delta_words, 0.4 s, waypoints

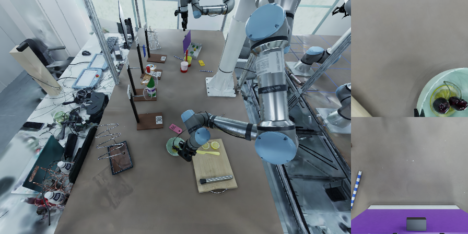R 120 755 1755, 12 99 -4, 32 0 95, 55. L 77 943 413, -23 96 15, -81 -28 52, 3. Camera 996, 2 80 59, 100 -2 0

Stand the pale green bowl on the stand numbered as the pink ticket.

R right 0 close 1 L left 1 up 70 away 1 tipaway 0 close 2
